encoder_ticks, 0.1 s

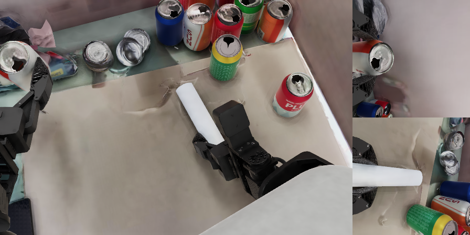R joints 14 -3 16 -121 1 59 -4, 405 -111 22, 66 13 -74, 22 -97 3, 39. L joints 8 9 3 -132 8 45 -12, 535 198 264, 94 -25 -25, -26 -97 0, 62. Camera 147 35 885, 33 -9 -94, -27 -96 0
2213,2016,2233,666,2060,2719,2007,39,2137,2148,2084,542,2138,2555,1915,62

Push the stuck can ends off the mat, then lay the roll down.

2220,2016,2229,661,2056,2715,2004,0,2137,2148,2084,542,2138,2555,1915,21
